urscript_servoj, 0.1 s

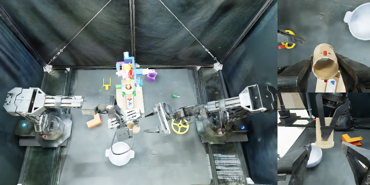R joints -7 -11 56 -28 -43 23, -33 -47 222, -23 97 -9, 97 23 -6, 55. L joints 0 6 -2 165 -65 -98, -46 3 224, -24 -39 -89, -23 91 -33, 39. Camera -251 -6 1043, 43 -2 -90, -2 -100 2
servoj([-0.1163, -0.1963, 0.9743, -0.4965, -0.7584, 0.4066]) # right
rq_move(22) # right
servoj([0.0007, 0.0993, -0.0309, 2.8819, -1.1274, -1.7086]) # left
rq_move(92) # left

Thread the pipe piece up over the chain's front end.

rq_move(18) # right
servoj([0.0070, 0.1094, -0.0377, 2.8791, -1.1190, -1.7061]) # left
rq_move(140) # left
